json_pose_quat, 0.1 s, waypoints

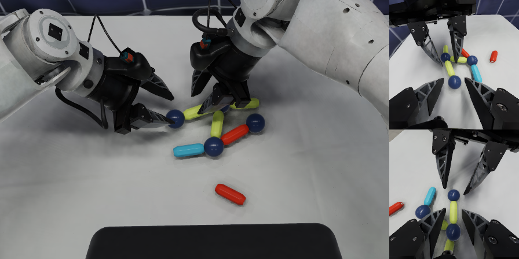R 480 7 53, -18 47 -87, 93 37 1, 33. L 461 71 52, 0 -69 -72, -100 0 0, 44. Camera 4 3 854, 46 2 -89, 1 -100 -2
{"right": {"position": [0.480, 0.007, 0.053], "rotation": [0.213, -0.541, -0.800, -0.147], "gripper": 0.033}, "left": {"position": [0.461, 0.071, 0.052], "rotation": [0.264, 0.656, -0.656, 0.266], "gripper": 0.044}}

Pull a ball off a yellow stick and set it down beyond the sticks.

{"right": {"position": [0.480, 0.008, 0.048], "rotation": [0.215, -0.546, -0.796, -0.149], "gripper": 0.034}, "left": {"position": [0.461, 0.070, 0.047], "rotation": [0.264, 0.653, -0.660, 0.260]}}
